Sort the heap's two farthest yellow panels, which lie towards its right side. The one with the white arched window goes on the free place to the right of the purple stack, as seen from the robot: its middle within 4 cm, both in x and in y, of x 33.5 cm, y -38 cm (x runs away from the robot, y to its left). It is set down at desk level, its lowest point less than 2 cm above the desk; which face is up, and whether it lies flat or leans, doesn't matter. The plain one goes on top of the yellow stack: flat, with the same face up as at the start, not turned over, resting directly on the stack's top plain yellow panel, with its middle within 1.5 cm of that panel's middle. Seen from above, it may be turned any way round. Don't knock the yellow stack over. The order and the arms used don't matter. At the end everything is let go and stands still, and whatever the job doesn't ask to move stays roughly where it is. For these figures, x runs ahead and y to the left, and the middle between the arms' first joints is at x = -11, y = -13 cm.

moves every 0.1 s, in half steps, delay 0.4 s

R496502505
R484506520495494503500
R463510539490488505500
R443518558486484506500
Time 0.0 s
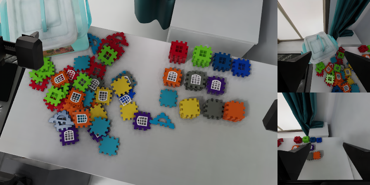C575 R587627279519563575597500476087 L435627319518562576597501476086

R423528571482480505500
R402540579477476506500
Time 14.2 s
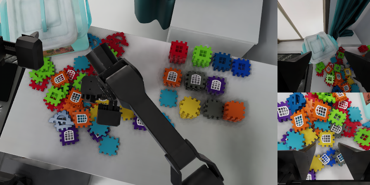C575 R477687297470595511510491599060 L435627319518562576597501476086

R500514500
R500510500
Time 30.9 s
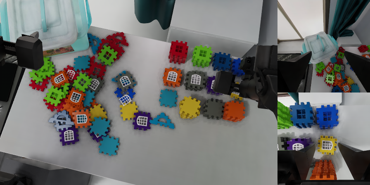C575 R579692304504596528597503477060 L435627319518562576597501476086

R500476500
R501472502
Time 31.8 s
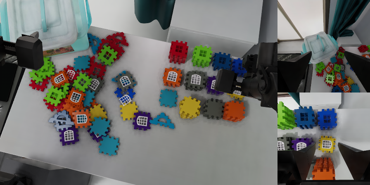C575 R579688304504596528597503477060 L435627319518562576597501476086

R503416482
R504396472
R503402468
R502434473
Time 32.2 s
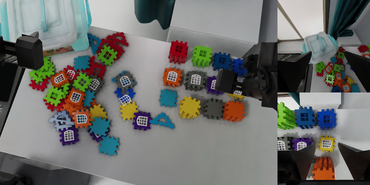C575 R579686303504596528597503477060 L435627319518562576597501476086

R500472487
R499494498
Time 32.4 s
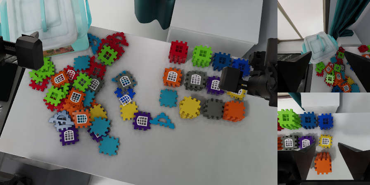C575 R580677301504596528597503477060 L435627319518562576597501476086

hold
hold
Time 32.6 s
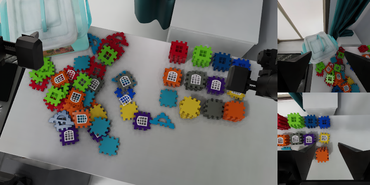C575 R580668298504596528597503477060 L435627319518562576597501476086

hold
hold
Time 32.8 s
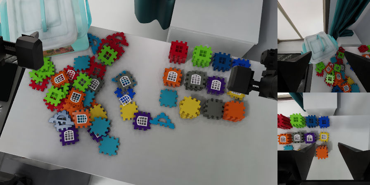C575 R580666297504596528597503477060 L435627319518562576597501476086

hold
hold
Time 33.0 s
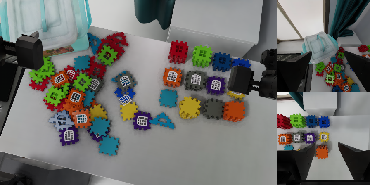C575 R580666297504596528597503477060 L435627319518562576597501476086

hold
hold
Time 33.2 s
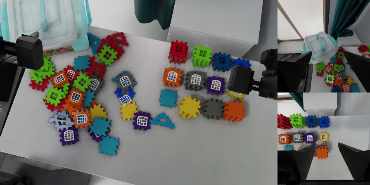C575 R580666298504596528597503477060 L435627319518562576597501476086

hold
hold
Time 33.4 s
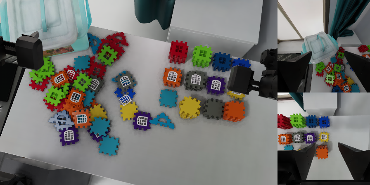C575 R580666298504596528597503477060 L435627319518562576597501476086

hold
hold
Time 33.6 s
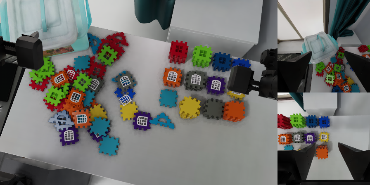C575 R580666298504596528597503477060 L435627319518562576597501476086

hold
hold
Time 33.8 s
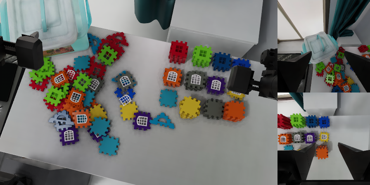C575 R580666298504596528597503477060 L435627319518562576597501476086

done
